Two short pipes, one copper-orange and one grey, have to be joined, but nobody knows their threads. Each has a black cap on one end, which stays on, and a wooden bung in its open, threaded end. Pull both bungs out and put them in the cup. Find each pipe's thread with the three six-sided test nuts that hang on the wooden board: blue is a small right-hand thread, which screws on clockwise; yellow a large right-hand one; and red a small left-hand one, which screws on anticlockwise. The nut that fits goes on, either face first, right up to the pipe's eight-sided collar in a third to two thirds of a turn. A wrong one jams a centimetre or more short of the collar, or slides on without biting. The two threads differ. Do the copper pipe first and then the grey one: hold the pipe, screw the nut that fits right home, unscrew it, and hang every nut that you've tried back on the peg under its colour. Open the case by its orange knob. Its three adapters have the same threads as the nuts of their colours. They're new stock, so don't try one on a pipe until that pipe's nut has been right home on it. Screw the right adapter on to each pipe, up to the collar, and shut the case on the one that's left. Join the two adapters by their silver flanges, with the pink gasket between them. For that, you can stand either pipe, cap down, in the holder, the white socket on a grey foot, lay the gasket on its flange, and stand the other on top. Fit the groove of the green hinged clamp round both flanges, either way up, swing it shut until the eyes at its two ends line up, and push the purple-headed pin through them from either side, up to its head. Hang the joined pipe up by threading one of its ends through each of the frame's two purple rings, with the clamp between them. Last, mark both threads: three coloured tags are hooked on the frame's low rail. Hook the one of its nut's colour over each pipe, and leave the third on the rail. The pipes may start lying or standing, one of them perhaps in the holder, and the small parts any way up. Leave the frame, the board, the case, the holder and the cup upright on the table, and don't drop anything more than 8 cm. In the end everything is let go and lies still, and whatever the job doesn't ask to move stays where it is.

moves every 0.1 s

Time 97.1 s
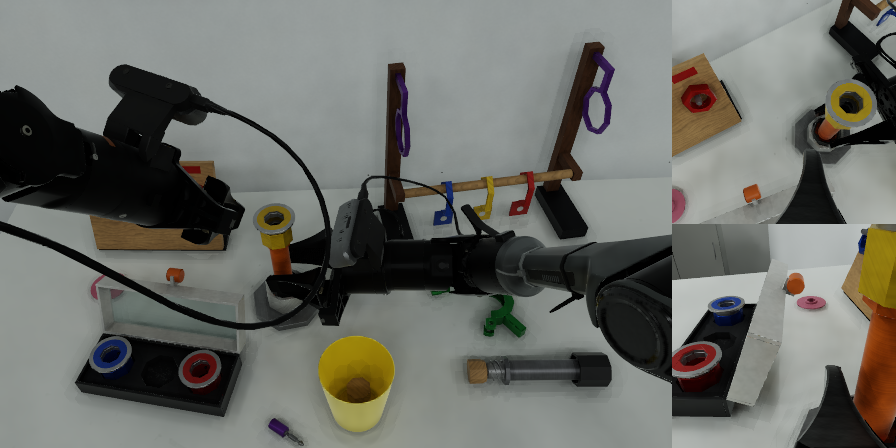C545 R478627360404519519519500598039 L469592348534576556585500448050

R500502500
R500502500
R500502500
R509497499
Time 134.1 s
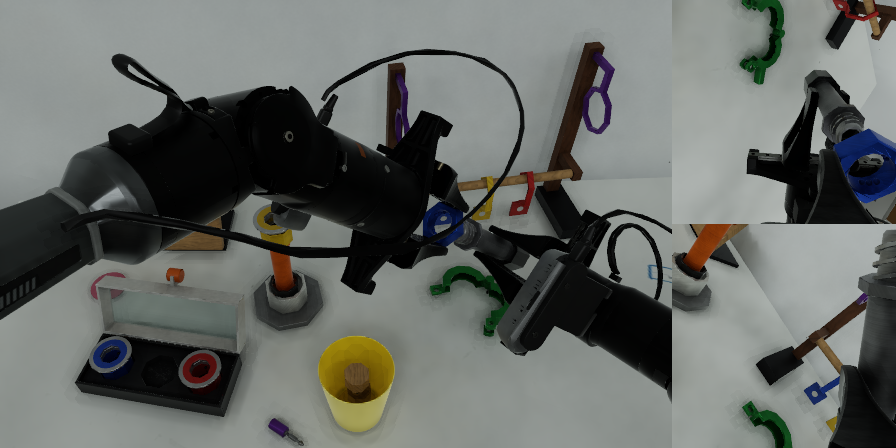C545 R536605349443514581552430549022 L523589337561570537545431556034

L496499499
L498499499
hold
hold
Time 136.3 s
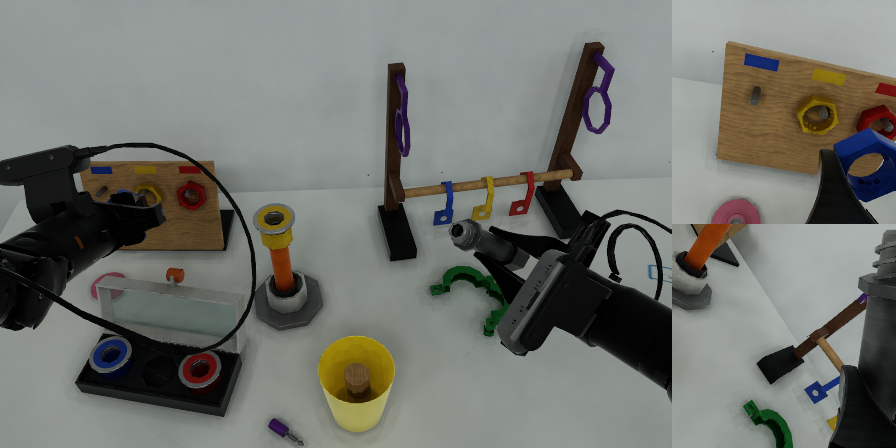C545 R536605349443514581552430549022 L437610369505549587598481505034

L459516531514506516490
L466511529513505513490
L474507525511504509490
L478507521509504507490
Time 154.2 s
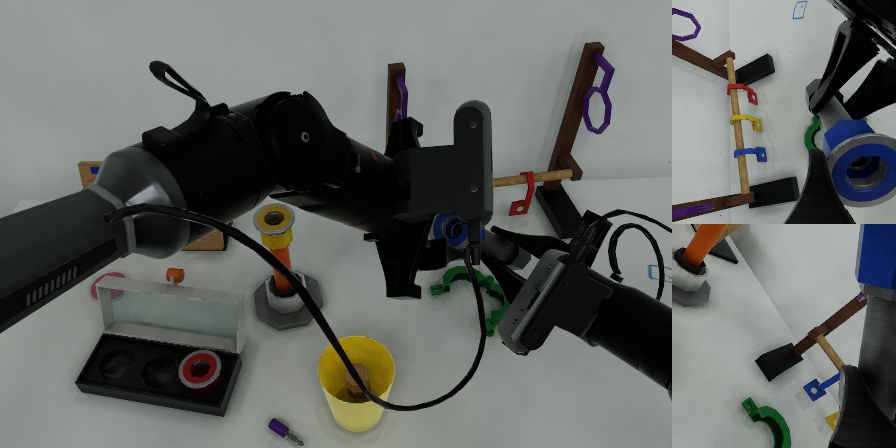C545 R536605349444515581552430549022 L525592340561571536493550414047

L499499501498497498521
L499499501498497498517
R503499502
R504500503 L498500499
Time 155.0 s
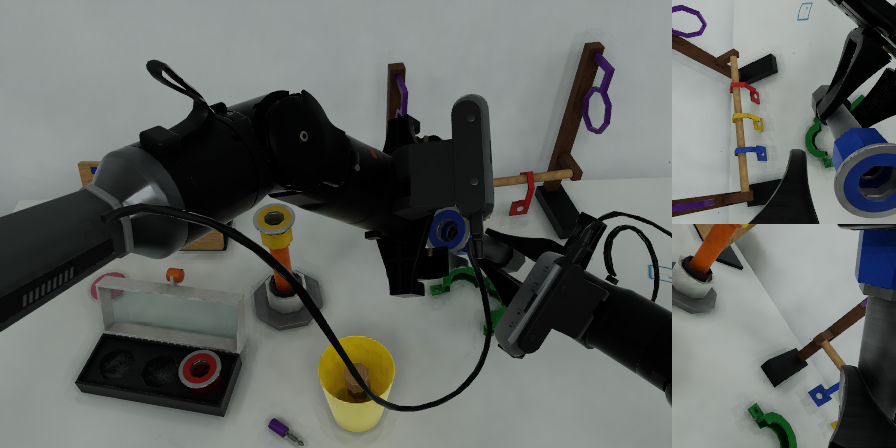C545 R535605348442515580552430550022 L525591339561570537496550413065

R502500501 L483483488
R502500501 L481484488
L483489491
L486494493
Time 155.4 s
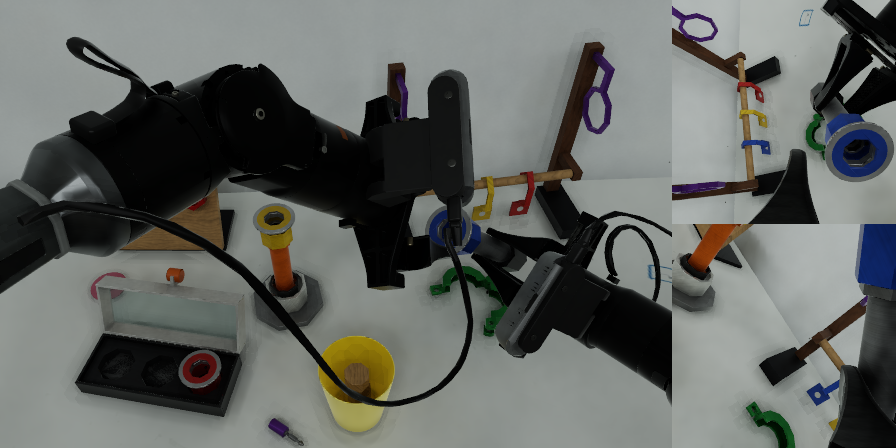C545 R535605348443515581551430549022 L521585337562569537497550413065

L491499495
L494502497
L495503498
L496504498
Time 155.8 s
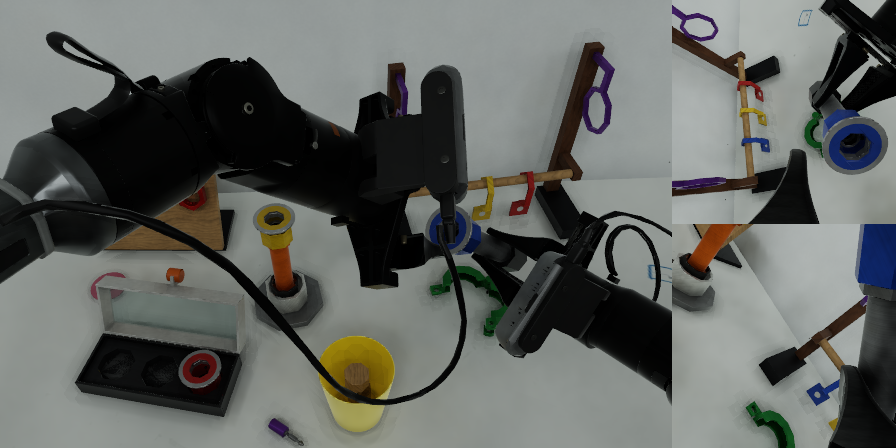C545 R535605348443515581551430549022 L520583336562569537497550413065

L496504498
L496504498
L496503499
L497501500
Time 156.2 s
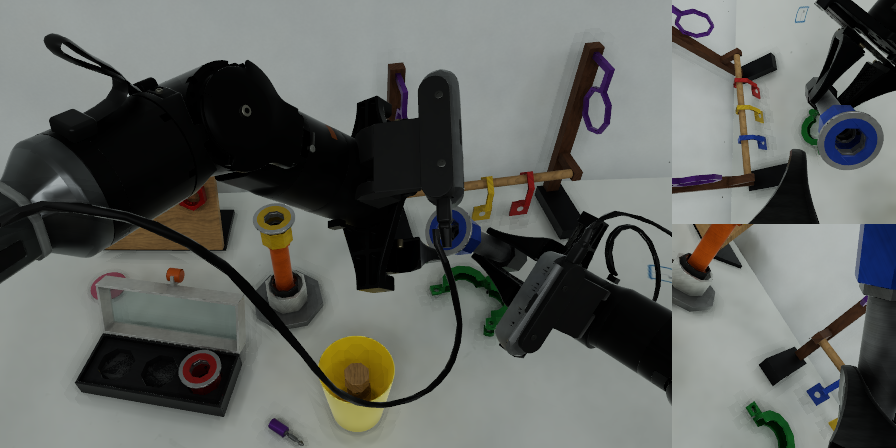C545 R535605348443515581551430549022 L519584336562570537496549413065

hold
hold
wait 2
L484507507493492502495
L467514513486483503495
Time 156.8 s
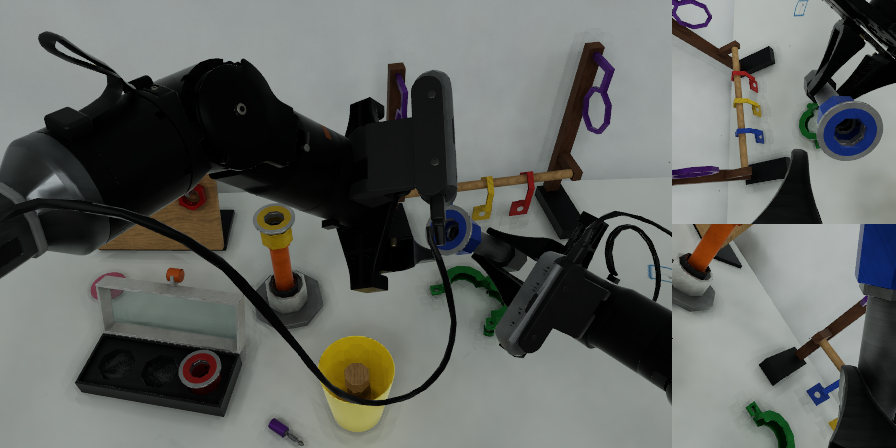C545 R535605348443515581551430549022 L516585336559572536499545411062

L449521519479473503490
L440525522475467503492
L436527522474463503489
L435529521474461504492
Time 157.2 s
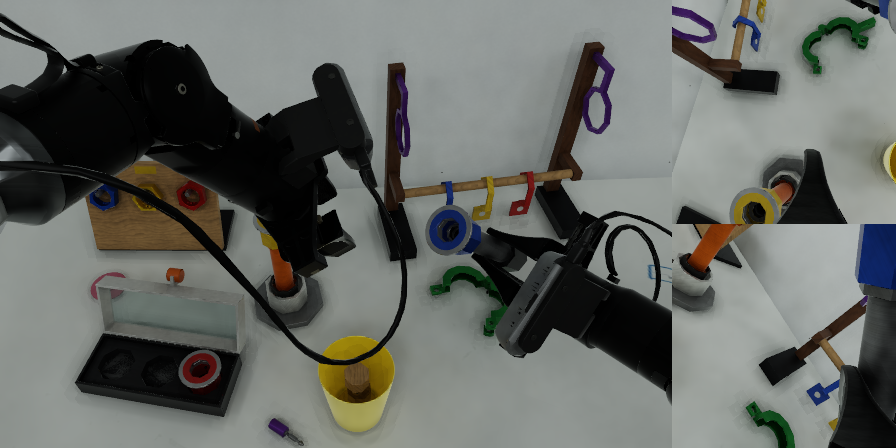C545 R535605348443515581551430549022 L498591342545582535527525407050

L435530519476459504490
L435530518478459504493
L437529517480458504500
L438529516481458504500
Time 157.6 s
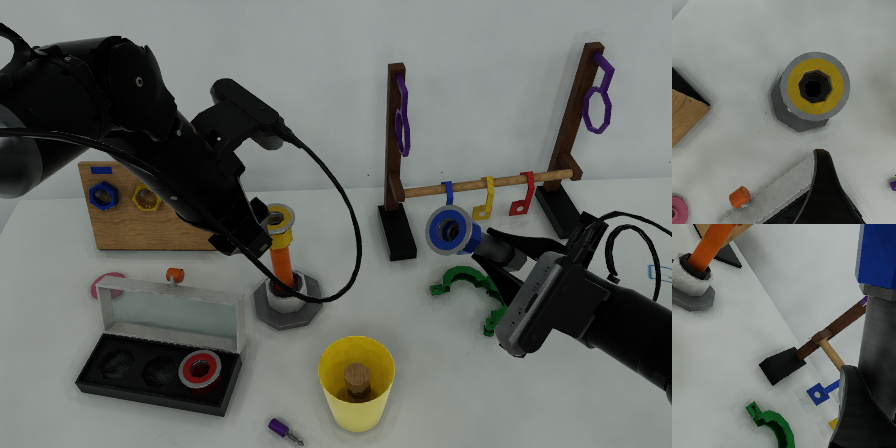C545 R535605348443515581551430549022 L476600347525593529567505426040

L444527515484461503500
L448525513486464503500
L457522511490470503500
L464519510492475503500
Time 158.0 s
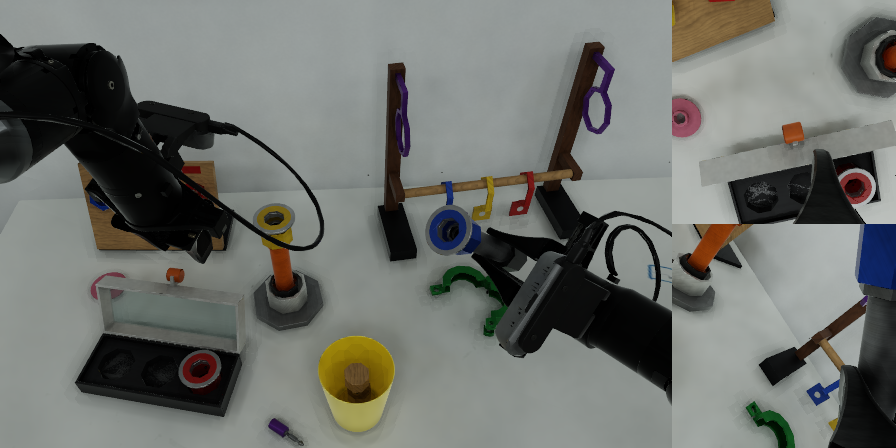C545 R535605348443515581551430549022 L457609350509598519593499463040

L473515509494480503500
L479513508495484502500
L488509505497491501500
L494505504499496501500
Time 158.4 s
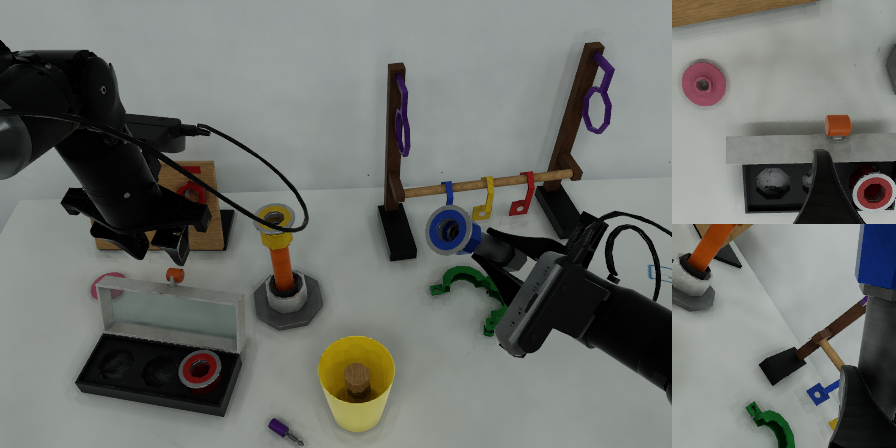C545 R535605348443515581551430549022 L450612351504599516598500479040

L498503503
L500503503
L500503503
L500503503
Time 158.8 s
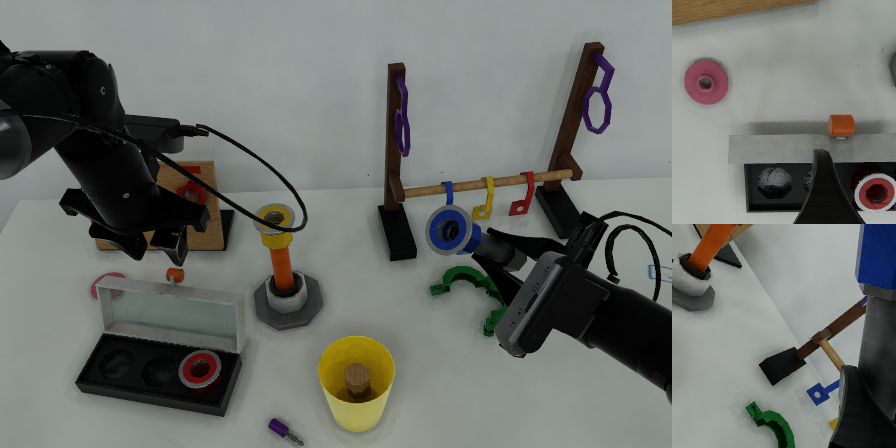C545 R535605348443515581551430549022 L450612352503599516598500480040

L500502503
L501501503
hold
hold
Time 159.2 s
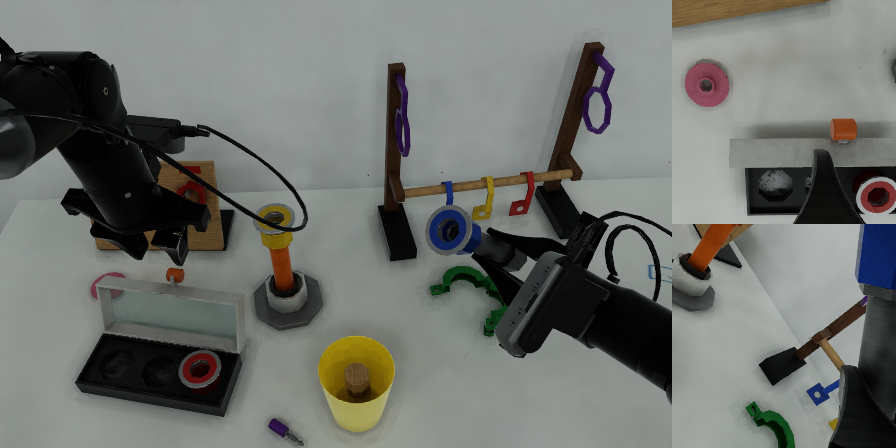C545 R535605348443515581551430549022 L450613352503599515598500480040

hold
hold
L501510502498500500500
L502520503497500500500
L502526504496500500500
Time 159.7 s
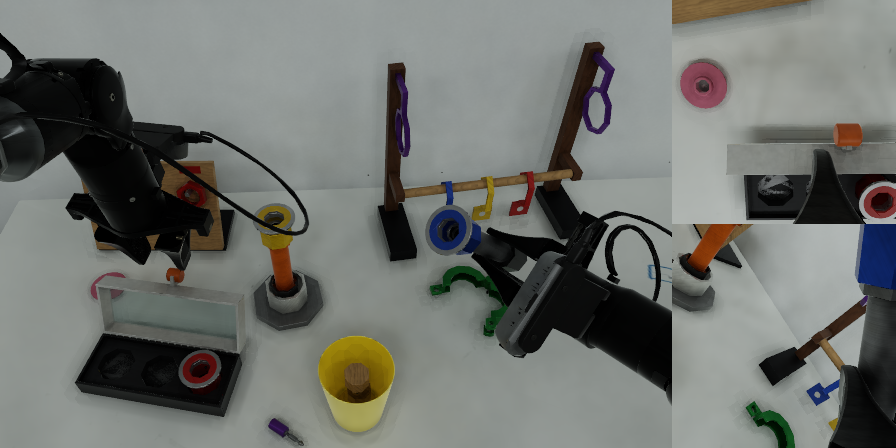C545 R535605348443515581551430549022 L450616353503599513598500480040

L502527505497499500500
L502522504
L502517503499500500500
L502510500499500500491
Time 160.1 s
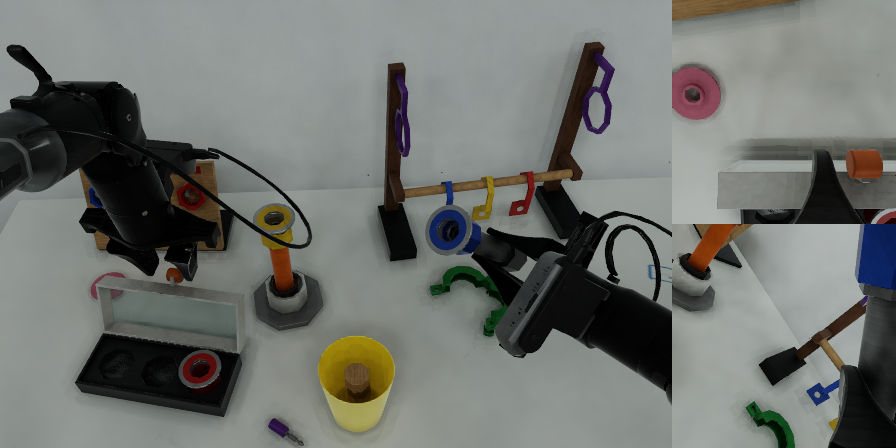C545 R535605348443515581551430549022 L450623354502599511598500481038

L502506498499500500491
L502504498
L502503498
L502503498
L502503498
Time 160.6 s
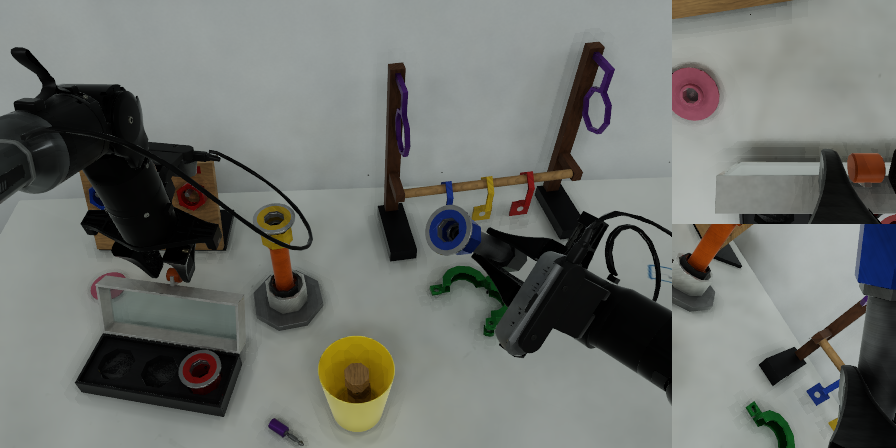C545 R535605348443515581551430549022 L450623354502599511598500481032

L501503498499501500493
L501502498499501500493
hold
hold
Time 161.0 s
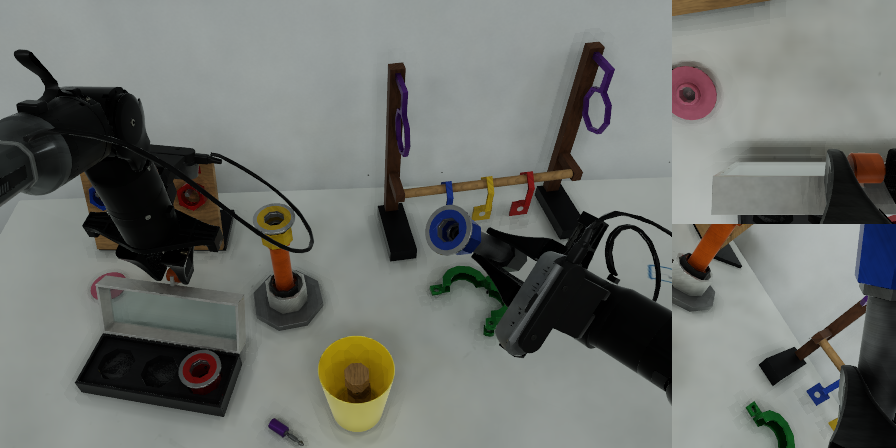C545 R535605348443515581551430549022 L450624354502599510598500481026

hold
hold
L500500500500500500474
L500500500500500500474
L499500500500500500485
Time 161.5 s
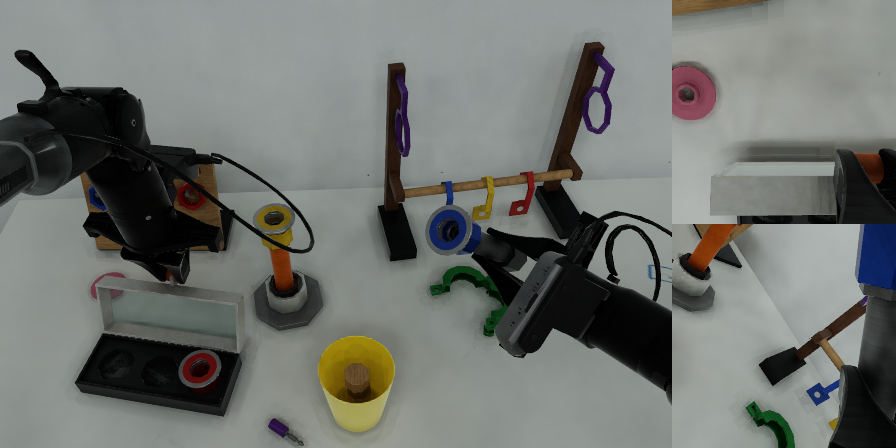C545 R535605348443515581551430549022 L450624354502599510598500481016

L500500500500500500485
L500500500500500500485
hold
R496501500490505508490 L498496494502500499490
R492502500480511516490 L496492488504500499490
R489503500471515525490 L495490482505500499490
R488501500468518529490 L495488477505500499490
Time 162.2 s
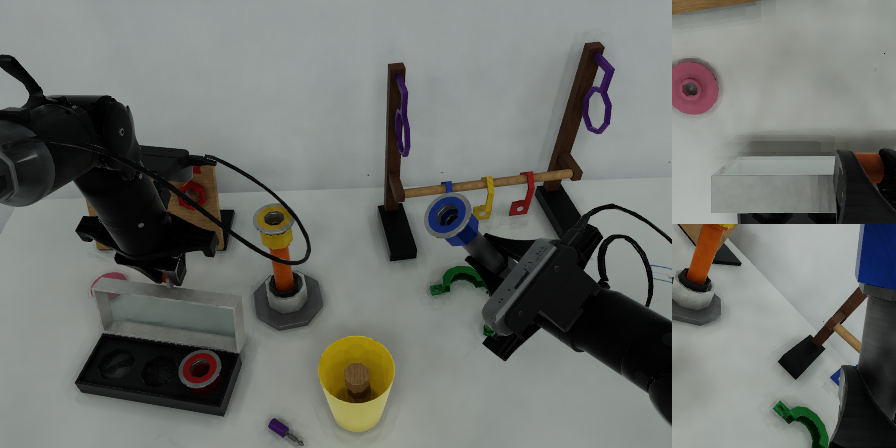C545 R534608348450524583568452555022 L450622351503599516598500481016

R490499500468519531490 L494490475505500499490
R490498500468520532490 L494492474505500499490
R490498499469520532490 L494496474506501499490
R490497497470520533490 L494499473506501499490
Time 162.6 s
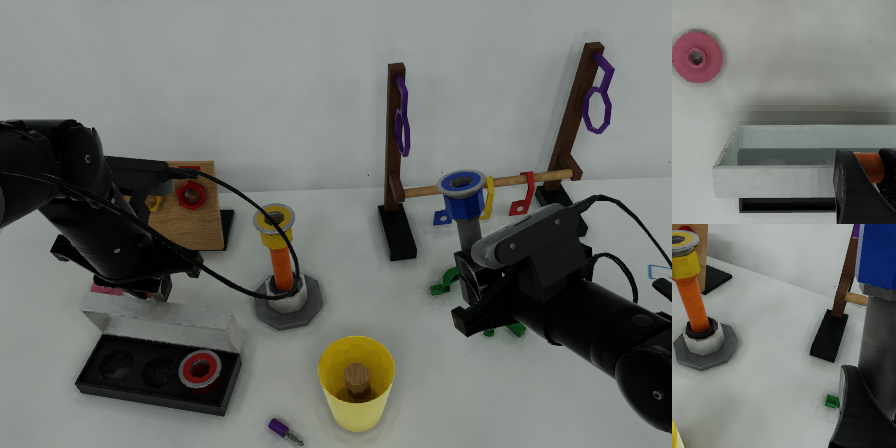C545 R532609348460539583590498544022 L448619343504597523598500481016

R489497496470520533490 L494502474506501499490
R488497495470520533490 L494505474506501499490
R486497494470519533490 L494508475507501499490
R485497493470519533490 L494510476507501499490
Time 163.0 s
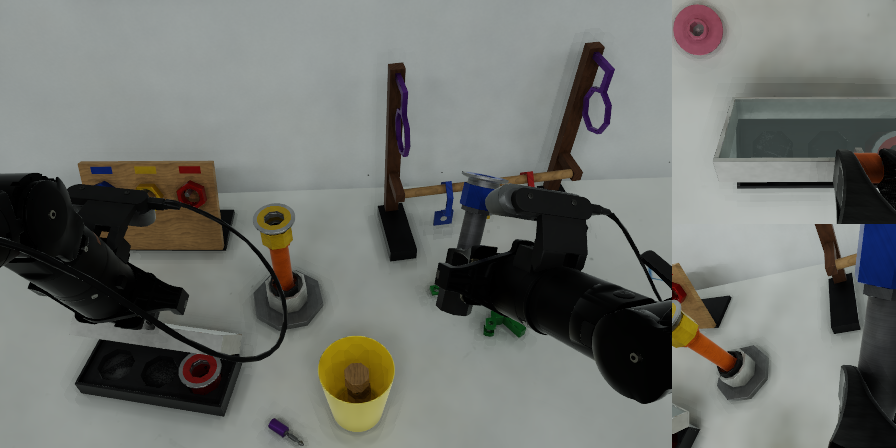C545 R529610347465553577590542513022 L447620335506595531598500481016

R484496493470518532490 L495513478507501498490
R483496492470518532490 L495514480508501498490
R482495491470518532490 L496516483509501499490
R481495490470518532490 L496516486509500498490
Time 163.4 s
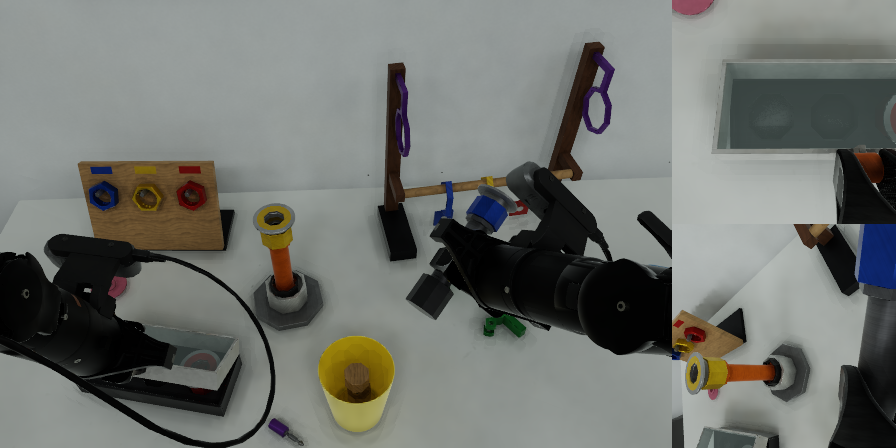C545 R525611344461565566568568473022 L445626326507593536598500480016

R481495490469517531490 L497514491511499498490
R480495490469517531490 L497512494512499498490
R481496491468517530490 L498509497511499498490
R482498491467517530490 L498506498509499499490
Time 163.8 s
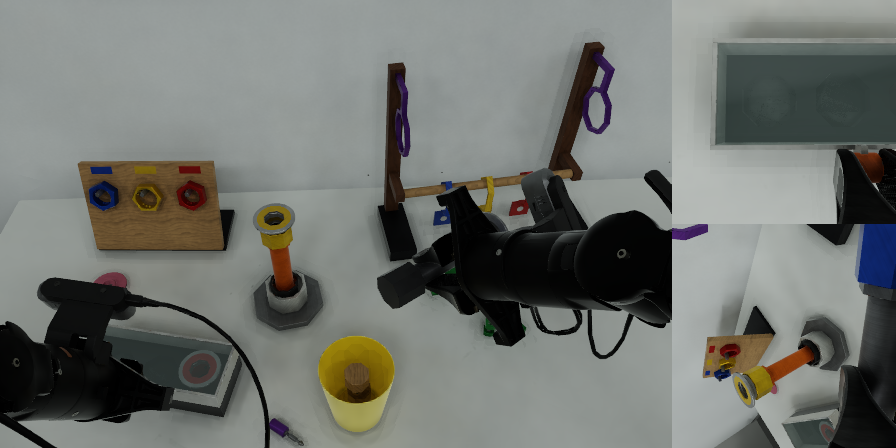C545 R519609342451569553532571437022 L444631322509589545598500480016

R482500490465516529490 L498501501506499499490
R482499490465515529490 L499500501503499499490
R482499490466513527490 L499500501501499500521
R483498490468512526490 L499500501500499500521
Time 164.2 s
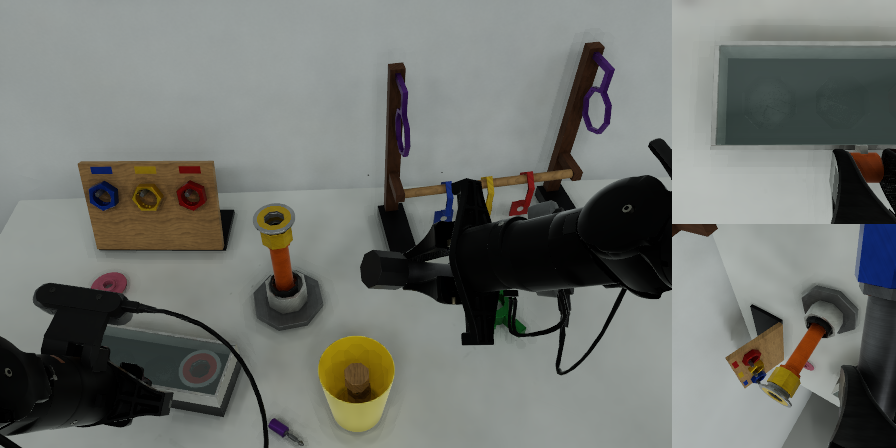C545 R515609340440569541501551414022 L444632323510587548598500480020

R485497491473509522490 L498493497500499499515
R487497492476507519490 L498486493
R488496492480505516490 L493483514498496499510
R488496492482504515490 L486482537496492498510
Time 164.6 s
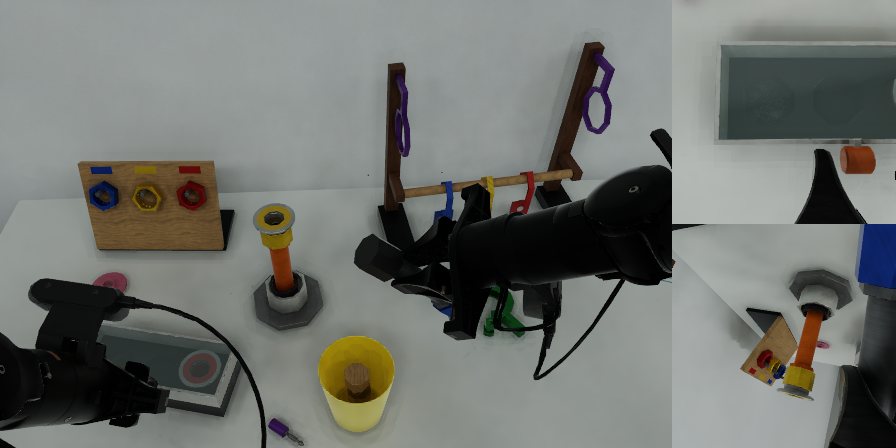C545 R513608340431565532478523405022 L444629324510588546598500481042

R490497492488501510490 L478486557496489499517
R492497493493499506490 L473493564495488499512
R493497494496497504490 L469500560494487499513
R494497494497497503490 L467504556493487500508
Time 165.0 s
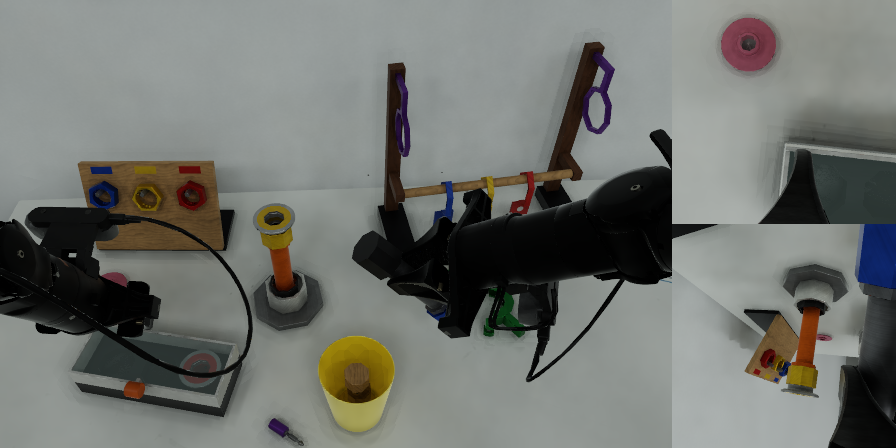C545 R512608339429563530473515405022 L436628344505591542600498493061

R494497494497496502490 L467506548494488500500
R493497494498496502490 L468507542494489501500
R495498495498497502490 L472507533496490501500
R497500496 L475507527496491501500
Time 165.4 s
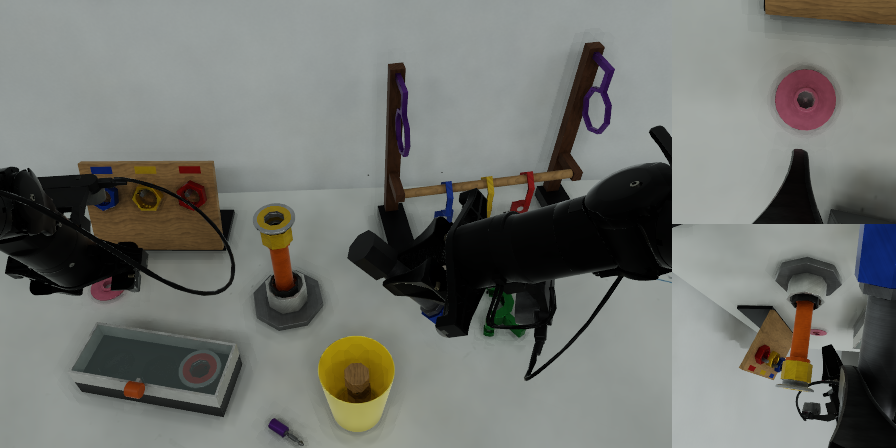C545 R511607338427562527475513404022 L427632357500593536600499504063

R498500498 L480505520497493501500
L483503515498494501500
L488500509499496500500
L492498505500497500500
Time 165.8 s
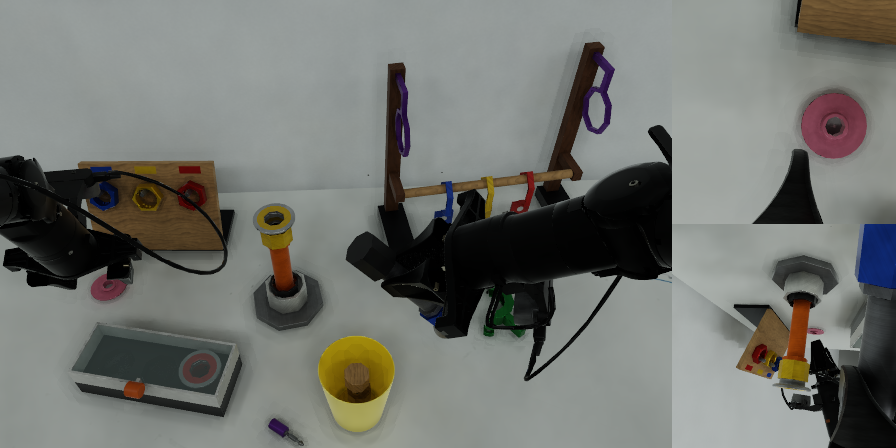C545 R510607338426562527475512404022 L423634361498594533600500508063

L494496503
L495495503
L496495503
L496496503
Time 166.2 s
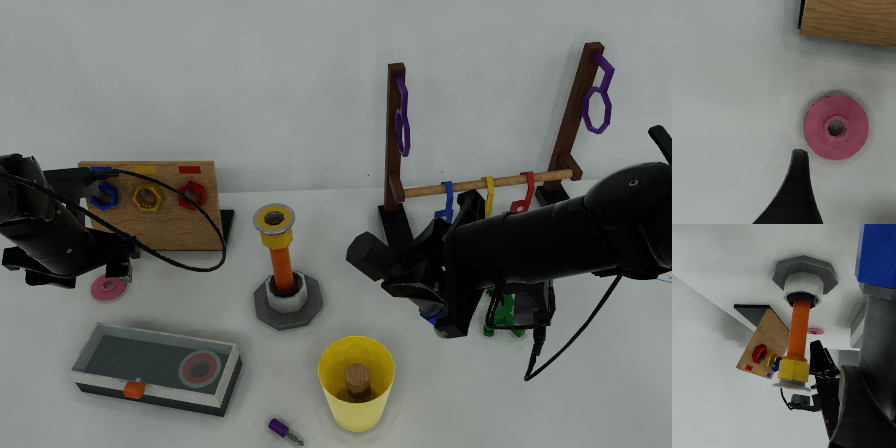C545 R510607338426562527475512404022 L423634362497594533600500509063

L496497502
L497498501
hold
hold
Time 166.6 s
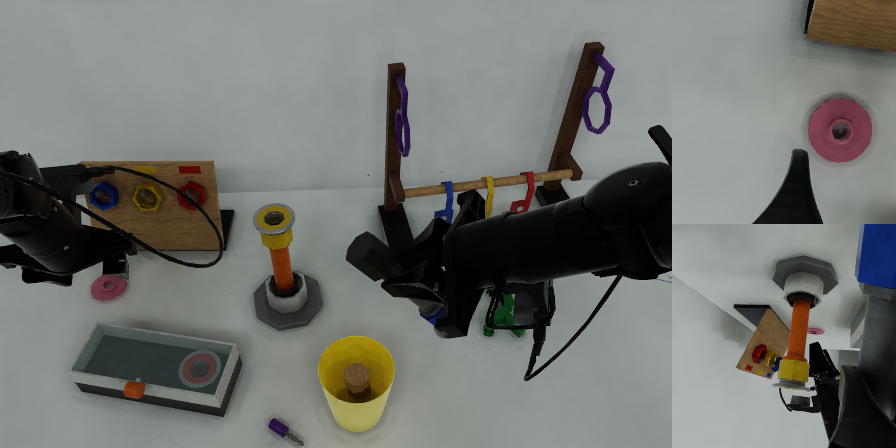C545 R510607338426562527475512404022 L422633362497594534599500510063

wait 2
L500508503
L500515506
L500514506
L499513508
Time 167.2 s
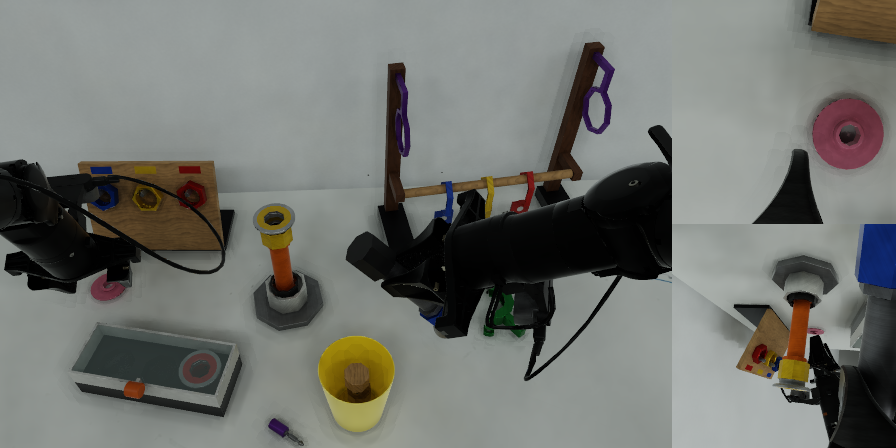C545 R510607338426562527475512404022 L422637363497595532599500510063

L500510509
L500510509
L500509508
L500508508
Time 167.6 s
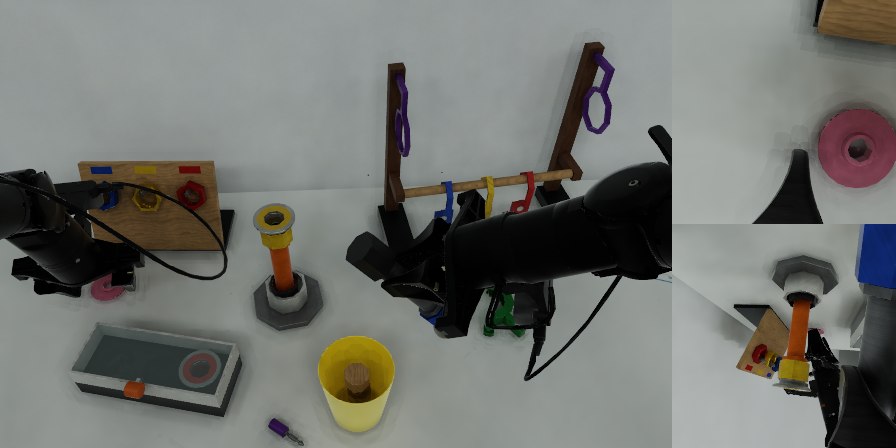C545 R510607338426562527475512404022 L421641364497595532599500510063

L500507508
L501506507
L501503506
L501500505
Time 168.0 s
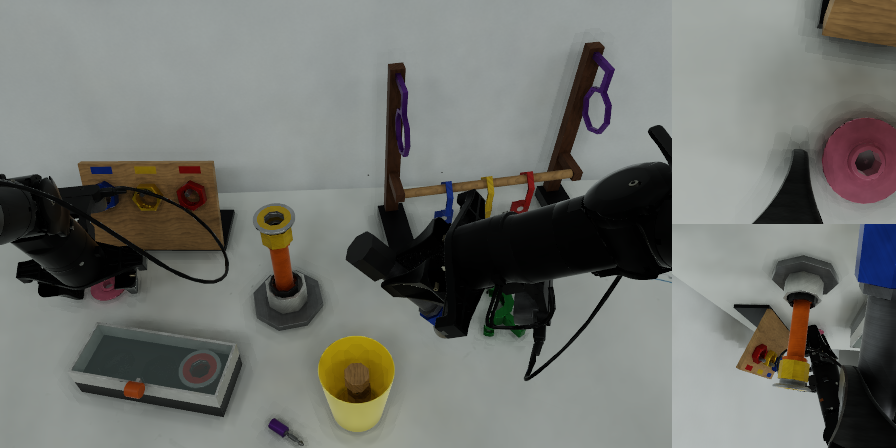C545 R510607338426562527475512404022 L421643365497595532599500511063

L501499504
L501499504
L501499504
L501501503502500500492
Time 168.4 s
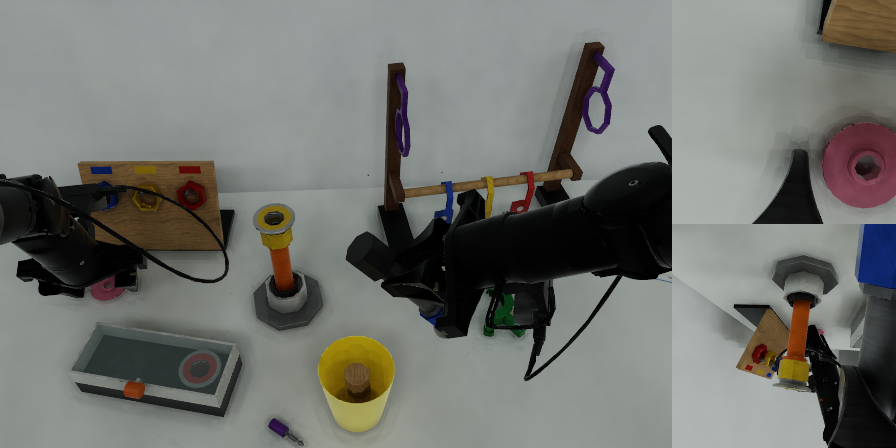C545 R510607338426562527475512404022 L421643366497594533599500511061

L502503502501500500492
L502503500501500500479
L501503499500500500483
L501503498499500500492
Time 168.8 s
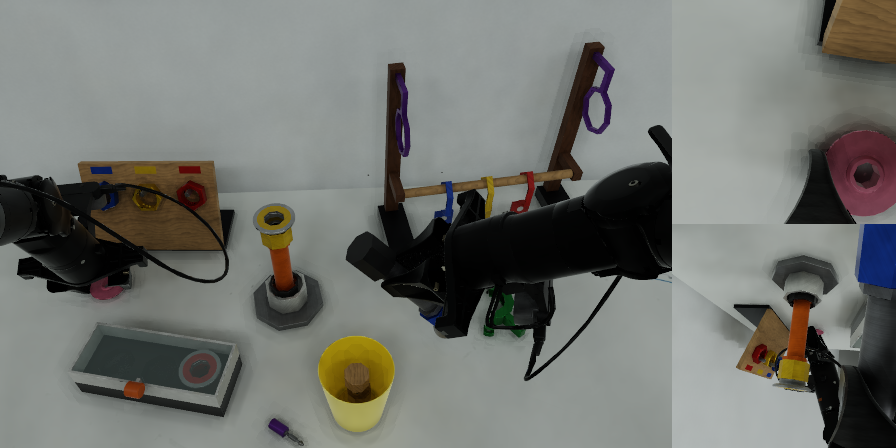C545 R510607338426562527475512404022 L421643367496594535599500511045

L501503497499500500494
L501503497499500500494
L501503497499500500494
L501503497499500500504
L501503497
L501502497
L501502497
L501502497
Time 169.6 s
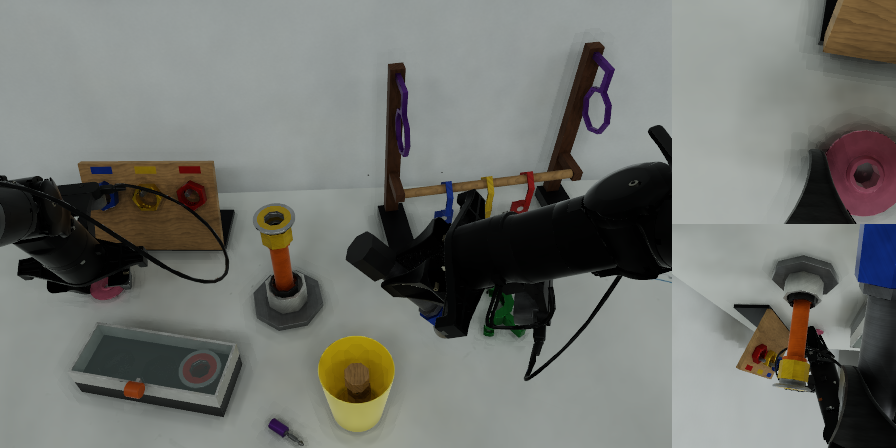C545 R510607338426562527475512404022 L421643367496594535599500511045

L501502498
L501502498
L500502498
L500502498
L500502498
L500502498
L500502498
L500502498
L500501498
L500501498
L500501498
L500501498
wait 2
L500491496
L500481492
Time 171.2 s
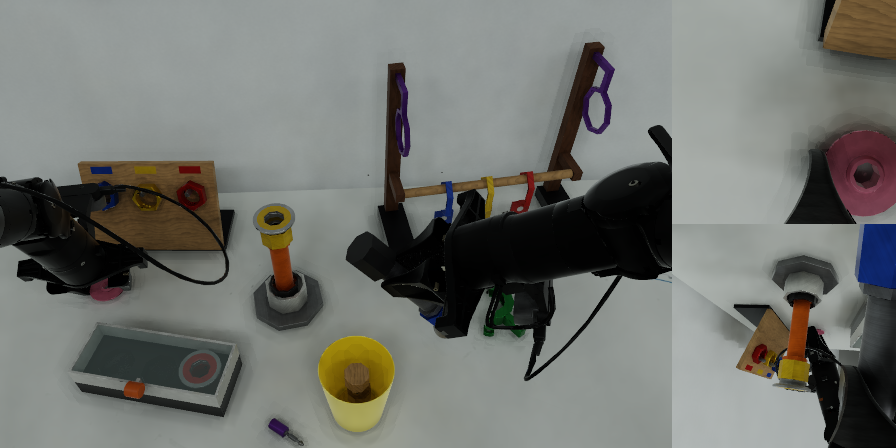C545 R510607338426562527475512404022 L421643365496594534599500511045

L512468488499503500500
L525454490500506500500
L543443493501511500500
L556440492502515500500
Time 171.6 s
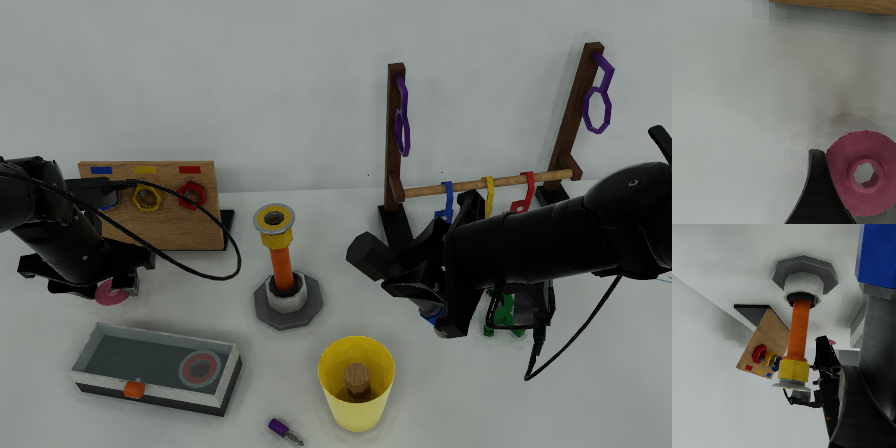C545 R510607338426562527475512404022 L430634358499596526600500503045

L563440490502517501500
L564439489503518501500
L564438488504518500500
L564438487505517499500
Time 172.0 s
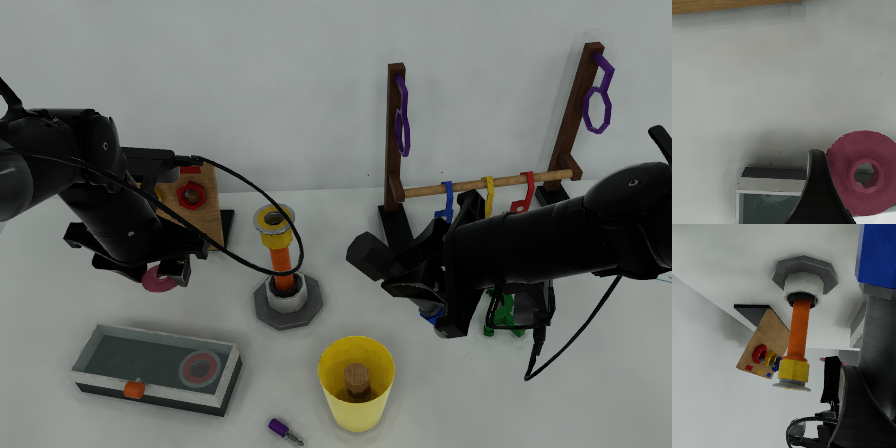C545 R510607338426562527476512404022 L451620351504597522599500483045

L562440487507517498500
L562442487508516498500
L556450495508514497500
L551458503508511497500
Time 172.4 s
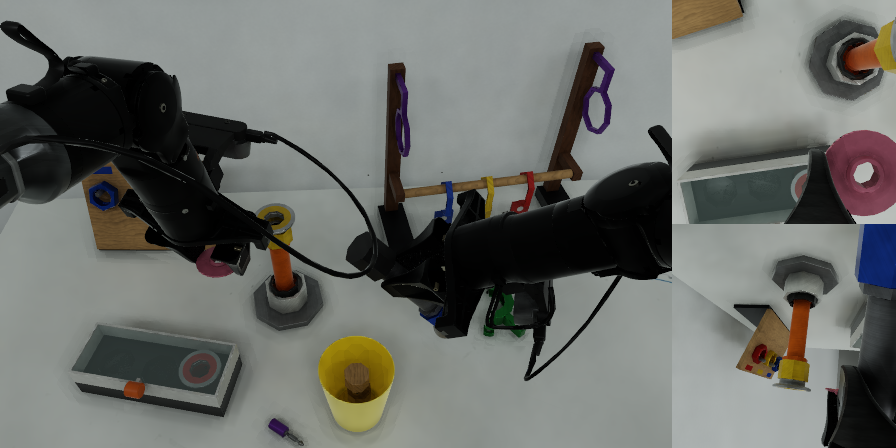C545 R510607338426562527476512404022 L470607345509597523594500465045

L536472515508506497500
L525486524507502497500
L515494525505500498500
L511495523505500498500
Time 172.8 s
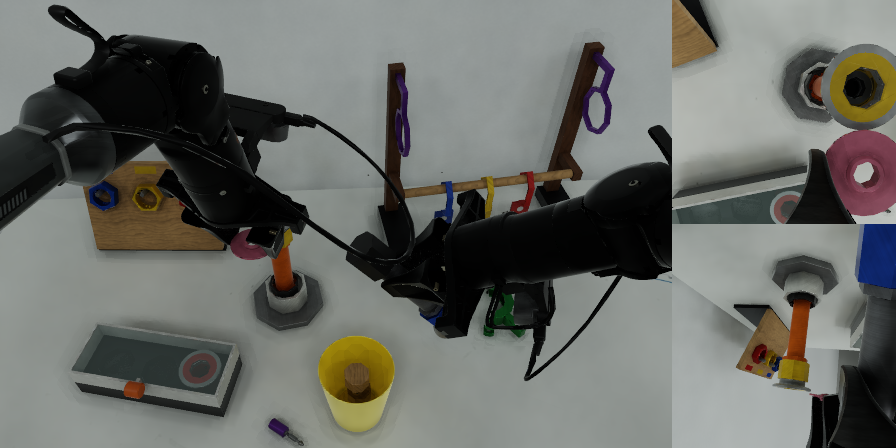C545 R510607338426562527476512404022 L477606350510596524592500461045

L507490517505500498500
L506488513505500498500
L505488510505500498500
L504488509505500498500
